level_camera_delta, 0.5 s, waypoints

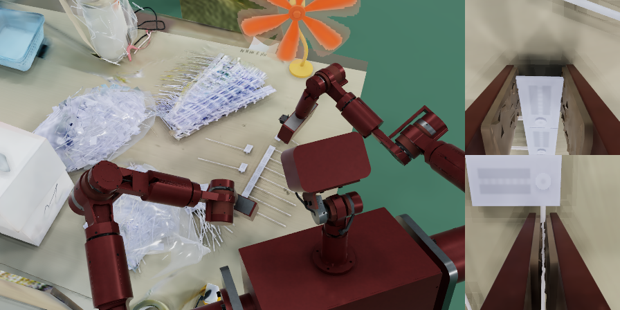R 188 1136 814, -14 98 10, 61 1 79, 1. L 12 1145 552, 13 96 24, -89 0 46, 19. Camera 1161, 0 84 55, 100 0 0

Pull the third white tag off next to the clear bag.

R479452488501512505499 L500500500500500500492
